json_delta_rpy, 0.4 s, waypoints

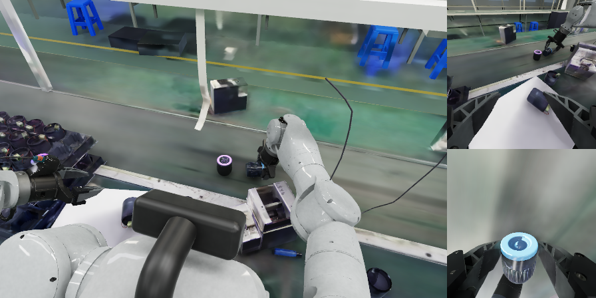R 612 -7 29, 19 26 -95, -89 -35 -28, 58. L 257 403 206, 74 -33 -58, -39 -92 2, 79. Camera -87 -88 774, 70 22 -68, 31 -95 0

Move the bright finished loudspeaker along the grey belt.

{"right": {"position": {"x": -0.7, "y": 0.2, "z": 8.2}, "rotation": {"roll": -0.1, "pitch": 0.2, "yaw": -0.1}, "grip": 0.21}}
